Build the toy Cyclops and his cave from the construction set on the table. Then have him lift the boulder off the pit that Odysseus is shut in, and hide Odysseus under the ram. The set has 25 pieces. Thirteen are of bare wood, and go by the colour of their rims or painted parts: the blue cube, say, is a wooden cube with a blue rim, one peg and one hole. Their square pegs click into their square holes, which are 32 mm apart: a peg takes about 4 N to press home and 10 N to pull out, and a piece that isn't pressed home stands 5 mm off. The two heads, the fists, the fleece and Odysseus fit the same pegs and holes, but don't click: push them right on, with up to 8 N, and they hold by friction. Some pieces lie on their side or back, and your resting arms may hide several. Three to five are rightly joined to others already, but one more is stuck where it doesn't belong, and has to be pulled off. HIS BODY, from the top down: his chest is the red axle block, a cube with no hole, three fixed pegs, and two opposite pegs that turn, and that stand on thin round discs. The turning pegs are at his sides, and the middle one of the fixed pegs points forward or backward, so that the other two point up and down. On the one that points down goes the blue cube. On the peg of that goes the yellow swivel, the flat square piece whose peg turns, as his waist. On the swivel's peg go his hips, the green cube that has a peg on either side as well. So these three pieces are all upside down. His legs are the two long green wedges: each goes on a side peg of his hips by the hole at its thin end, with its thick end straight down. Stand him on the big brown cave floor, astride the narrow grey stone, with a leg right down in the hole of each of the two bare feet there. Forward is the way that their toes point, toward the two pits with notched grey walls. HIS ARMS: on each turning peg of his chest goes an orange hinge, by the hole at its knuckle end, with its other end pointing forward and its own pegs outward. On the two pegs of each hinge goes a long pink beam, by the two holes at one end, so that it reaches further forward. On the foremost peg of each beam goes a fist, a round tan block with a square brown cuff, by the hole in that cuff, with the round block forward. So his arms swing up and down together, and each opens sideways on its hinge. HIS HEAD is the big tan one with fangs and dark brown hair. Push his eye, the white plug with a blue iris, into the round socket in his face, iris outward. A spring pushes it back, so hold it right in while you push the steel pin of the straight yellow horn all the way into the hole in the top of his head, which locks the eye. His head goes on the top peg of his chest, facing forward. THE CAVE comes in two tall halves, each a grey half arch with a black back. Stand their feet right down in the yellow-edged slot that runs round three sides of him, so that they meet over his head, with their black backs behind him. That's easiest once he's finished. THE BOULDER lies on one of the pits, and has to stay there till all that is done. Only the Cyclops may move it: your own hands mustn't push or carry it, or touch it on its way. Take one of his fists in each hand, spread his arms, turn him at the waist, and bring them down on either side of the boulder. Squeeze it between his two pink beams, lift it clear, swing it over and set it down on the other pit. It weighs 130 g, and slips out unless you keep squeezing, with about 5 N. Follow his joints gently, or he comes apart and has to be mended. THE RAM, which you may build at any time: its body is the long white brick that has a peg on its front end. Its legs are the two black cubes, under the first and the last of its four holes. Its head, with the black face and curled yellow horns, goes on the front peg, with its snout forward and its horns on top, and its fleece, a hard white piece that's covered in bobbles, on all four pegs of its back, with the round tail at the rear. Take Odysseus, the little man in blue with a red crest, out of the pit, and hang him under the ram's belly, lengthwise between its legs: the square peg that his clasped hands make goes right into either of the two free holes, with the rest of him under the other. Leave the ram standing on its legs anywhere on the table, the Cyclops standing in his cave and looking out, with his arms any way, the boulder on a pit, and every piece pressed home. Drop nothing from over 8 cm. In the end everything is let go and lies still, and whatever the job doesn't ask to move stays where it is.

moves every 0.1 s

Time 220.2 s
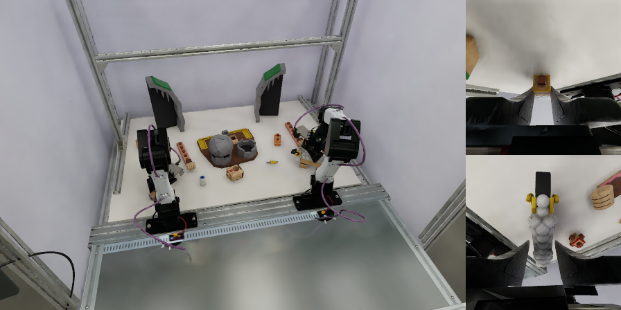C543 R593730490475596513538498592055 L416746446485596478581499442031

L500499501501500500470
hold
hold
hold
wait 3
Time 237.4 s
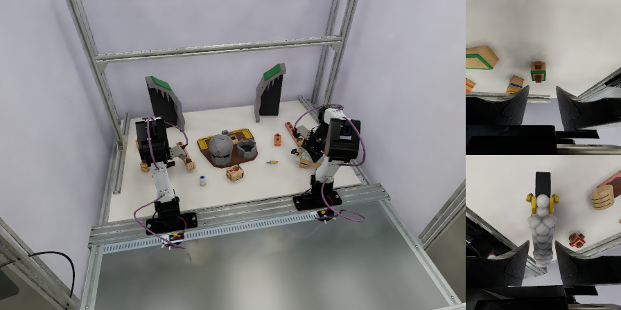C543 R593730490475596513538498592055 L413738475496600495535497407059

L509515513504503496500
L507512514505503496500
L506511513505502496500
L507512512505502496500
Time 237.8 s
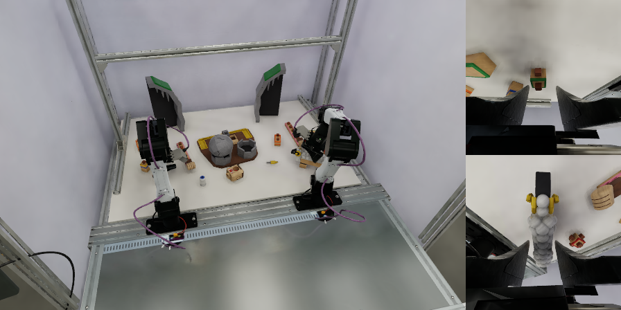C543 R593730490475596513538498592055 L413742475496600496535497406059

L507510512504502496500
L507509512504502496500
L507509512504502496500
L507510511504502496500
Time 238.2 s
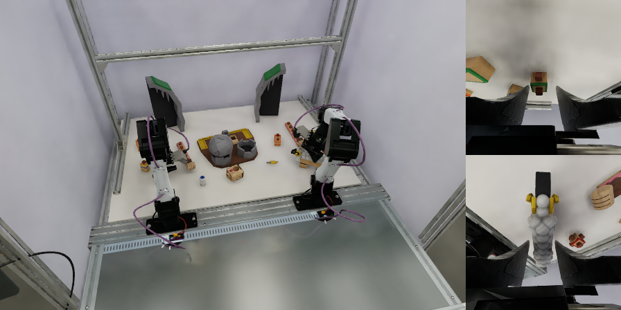C543 R593730490475596513538498592055 L413745475496600496534498406059

L507511510504502496500
L507508510504502496500
L507505511504502496500
L507503511504502496500
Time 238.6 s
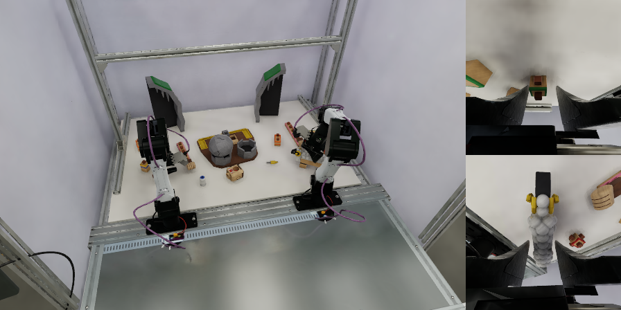C543 R593730490475596513538498592055 L413747475496600496534498406059

L507502511503502496500
L507502510503502496500
L507502509503502496500
L507501510503502496500
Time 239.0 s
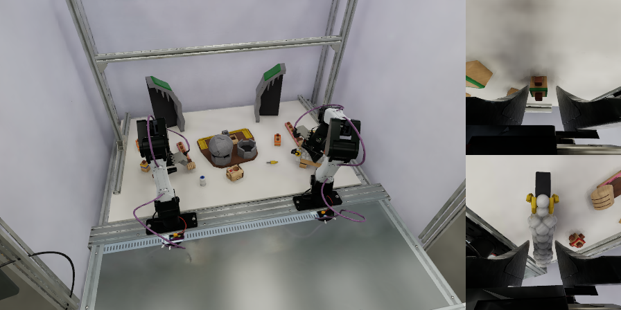C543 R593730490475596513538498592055 L414747476496600496534498406059

L507501510503502496500
L507501509503502496500
L507501509503502496500
L506501509503502496500
L506501510503502496500
L506501510503502496500
L507501510503502496500
L507501510503502496500
L506500510503502496500
L506500510503502496500
L506500510504502496500
L507501510503502496500
L506500510503502496500
L506501510503502496500
L506500510503502496500
L506500510503502496500
L506500510503502496500
L506500510503502496500
L506500510504502496500
L506500510504502496500
L506500509503502496500
L505499508503501497500
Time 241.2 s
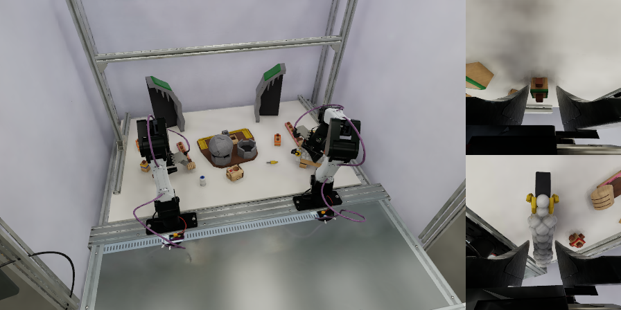C543 R593730490475596513538498592055 L414748476497600497534498406059

L505499507503501497500
L505499507503501497500
L505499508503502497500
L505499507503502497500
L504499507503502497500
L504499507503502497500
L504499507502501497500
L504499507502501497500
L504499507503501497500
L504498507503502497500
L504498507503502497500
L504498507503502498500
L504498507503501498500
L504498507503501498500
L504498507503502498500
L504498507503502498500
L504498507503502498500
L502498507503501497500
L501498507503500497500
L501498506503500497500
L501498506503500498500
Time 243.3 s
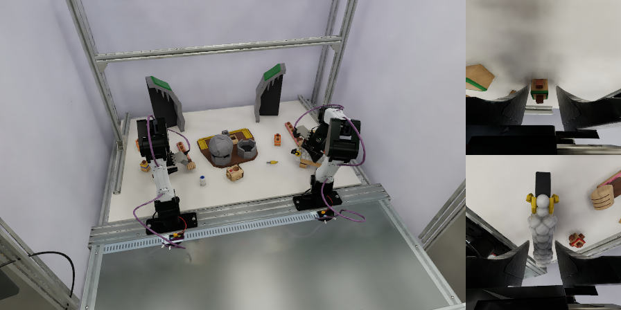C543 R593730490475596513538498592055 L415748476498600497534498406059

L501498507503500498500
L501498506503500498500
L501498506503500498500
L501498506503500498500
L501498506
L501498505
L501498505
L501498505
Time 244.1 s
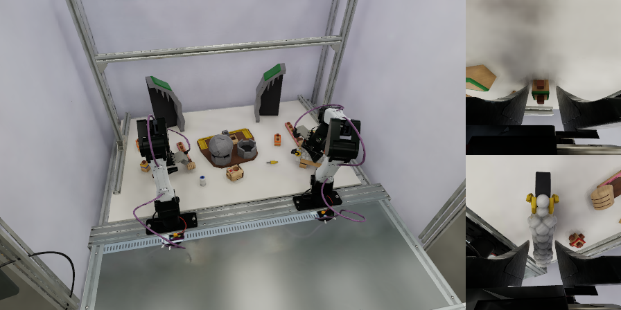C543 R593730490475596513538498592055 L415748477499600498534499406059

L500498504
L500498504
L500498504
L500497504
L500498504
L500498503
L499497503
L499497503
L499497503
L499497503
L499497503
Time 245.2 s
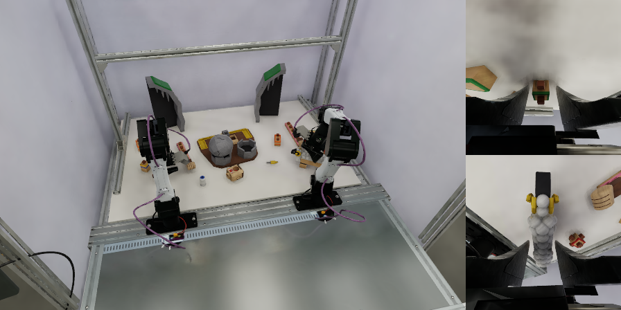C543 R593730490475596513538498592055 L415748477500600499534499406059

L499497503
L499497503
L499498503
L499498502
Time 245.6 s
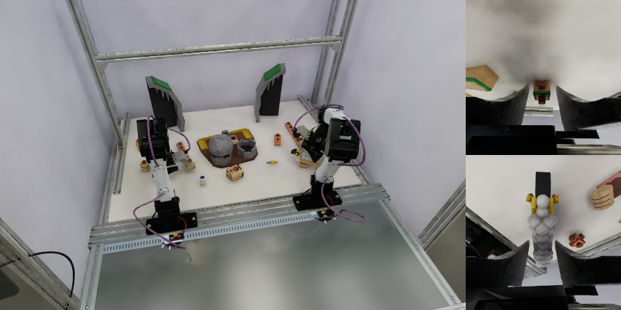C543 R593730490475596513538498592055 L415748478500600499534499406059

L499498501
L499499501
L498499501
L499498501
L499498501
L499498501
L499498501
L499499501500500501460
L499499501500500501460
L499499500500500501460
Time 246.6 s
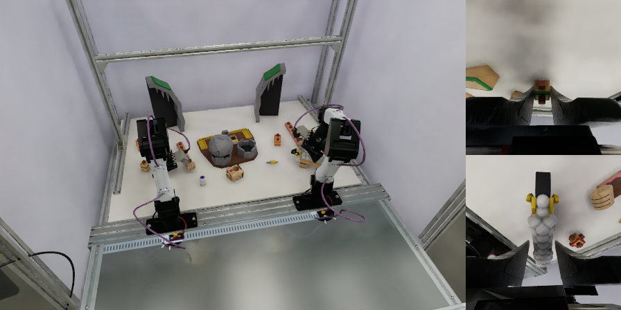C543 R593730490475596513538498592055 L415748478500600500534500406031

L499499500500500500470
L499499500500500500470
L499499500500500501470
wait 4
L499489500
L498478501500498500490
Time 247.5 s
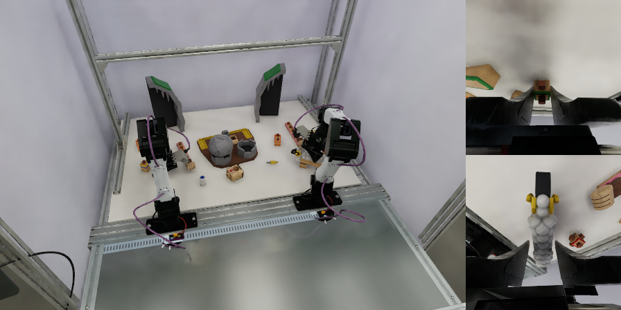C543 R593730490475596513538498592055 L415747479500600500534500406031

L495468502500494500490
L493463501499490500490
L491465498497483499490
L489468496495478498490
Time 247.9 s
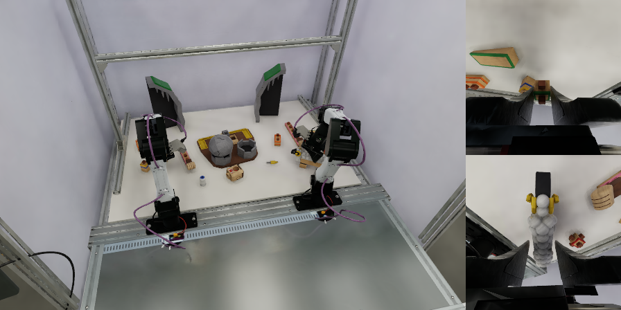C543 R593730490475596513538498592055 L412736483499600505539505408031

L488471496495473498490
L487474496494471497490
L488483496493470497490
L488487496493469496490
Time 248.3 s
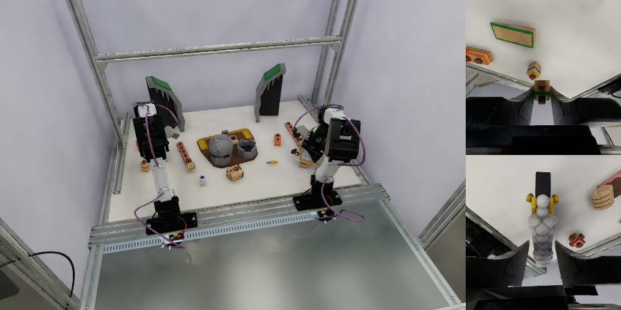C543 R593730490475596513538498592055 L407725487498600507560507420031

L488495497493468496490
L488499499494468496490
L488505500494469497490
L488508502495469497490
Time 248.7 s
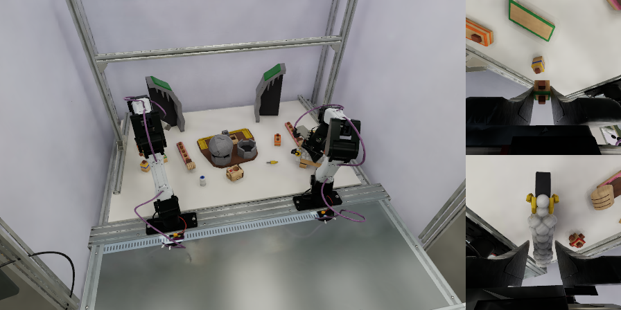C543 R593730490475596513538498592055 L402721489498600506579505439031

L489512502495472497490
L491514501496475498490
L494514499496481498490
L497514498497487498490
